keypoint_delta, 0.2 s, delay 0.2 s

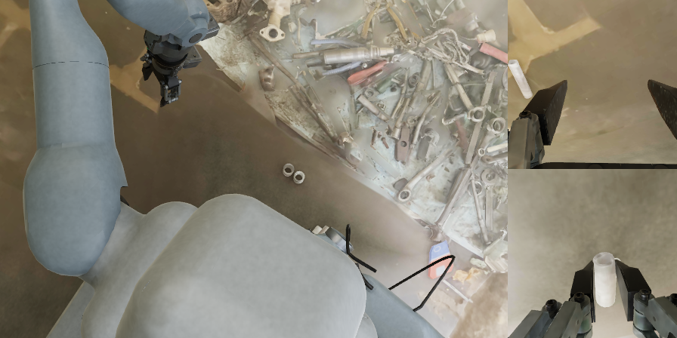R 137 1418 75, 7 98 16, -73 -6 68, 19. L -214 1314 397, -30 94 -18, 52 0 -86, 69. Camera 1467, 0 99 17, 100 0 0

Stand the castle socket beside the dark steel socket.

R525460559383490505425484486 L500500500503500496498500504
